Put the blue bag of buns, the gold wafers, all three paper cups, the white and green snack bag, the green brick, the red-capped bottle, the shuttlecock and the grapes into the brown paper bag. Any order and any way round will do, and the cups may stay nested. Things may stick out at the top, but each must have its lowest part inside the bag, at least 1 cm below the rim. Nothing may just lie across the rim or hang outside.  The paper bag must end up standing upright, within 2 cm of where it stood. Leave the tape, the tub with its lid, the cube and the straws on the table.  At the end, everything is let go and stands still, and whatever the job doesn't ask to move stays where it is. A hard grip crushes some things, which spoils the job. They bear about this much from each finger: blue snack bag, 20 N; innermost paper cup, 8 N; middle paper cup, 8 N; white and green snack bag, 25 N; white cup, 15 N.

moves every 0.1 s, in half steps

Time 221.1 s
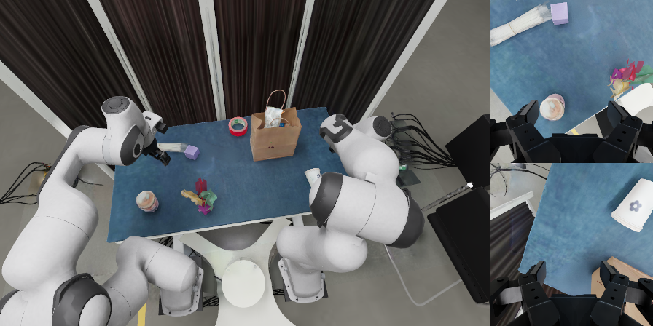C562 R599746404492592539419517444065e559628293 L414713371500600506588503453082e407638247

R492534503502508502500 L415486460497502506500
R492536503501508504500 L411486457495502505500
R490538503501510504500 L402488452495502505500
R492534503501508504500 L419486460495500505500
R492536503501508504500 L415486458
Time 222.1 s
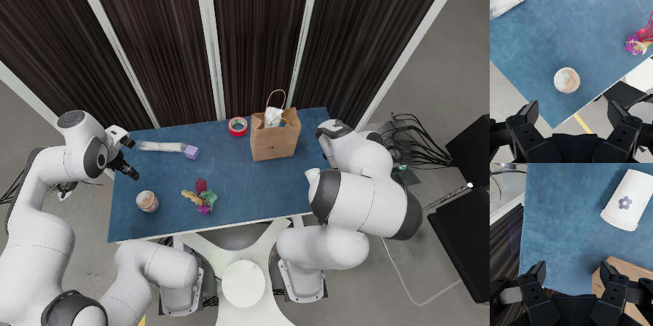C562 R595754400491589544412514454065e559628296 L391715358503600501585498448082e406643238

R484546484503512507500 L421480459497498506500
R482546481501512506500 L436478467497498508500
R484544482501512506500 L447478474497498508500
R484540484501512506500 L458476482497498508500
R484538484501512506500 L465476487497496508500
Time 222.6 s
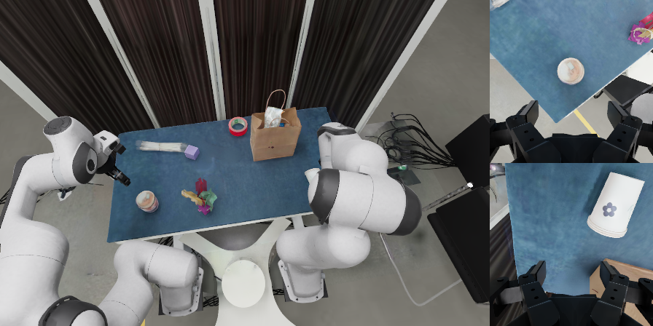C562 R591761395490587548408510462065e559629297 L383716353504600501585497447082e406645235

R484536482501512504500 L469474490497496508500
R484534482501510504500 L469474490497496508500
R485532480501510504500 L469474490497496508500
R485530480501510506500 L469474492497496508500
R485528480501510506500 L469474492497496508500
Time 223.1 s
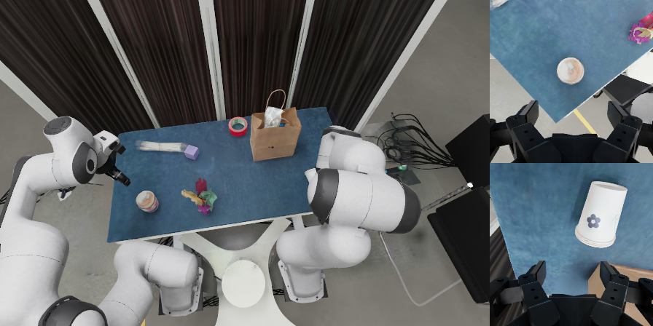C562 R588765389490586551405507469065e559629298 L383716353504600500585497447082e406645235

R484526482501510506500 L469474492497496508500
R482524481501508506500 L469474492497496508500
R482522483501508506500 L469474492497496508500
R480520483503508507500 L473478492499496508500
R480516483503508507500 L482484495499496506500
